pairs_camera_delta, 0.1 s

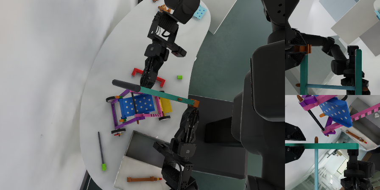R 14 -28 683, -32 95 -2, 55 17 -82, 12. L 174 55 652, 26 -97 -3, -80 -19 -57, 14. Camera 963, 0 -24 -97

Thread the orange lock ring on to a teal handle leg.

R: rotation rx=+0.0 ry=+0.0 rz=+0.0 grip=-12 | L: position x=-4 y=-1 z=-3 rotation rx=-0.1 ry=+0.0 rz=-0.1 grip=-3
